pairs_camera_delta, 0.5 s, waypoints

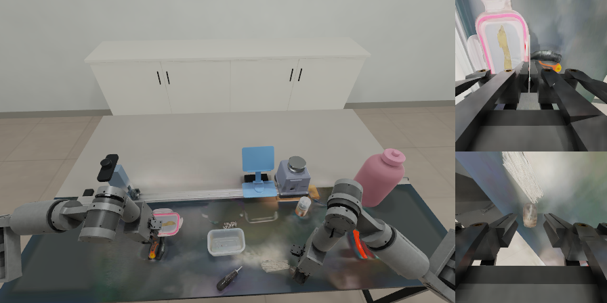R 232 379 699, -1 69 72, 52 -62 59, 43. L -255 290 752, -1 57 82, 6 82 -57, 2. Base. Camera 818, 0 -70 -72

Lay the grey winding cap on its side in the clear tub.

R: position x=-3 y=+25 z=+24 rotation rx=+0.0 ry=-1.3 rz=-1.2 grip=+1 | L: position x=+0 y=-1 z=+0 rotation rx=+0.0 ry=-0.4 rz=+0.5 grip=-2 | base forward=+0 left=+0 turn_left=+0.0
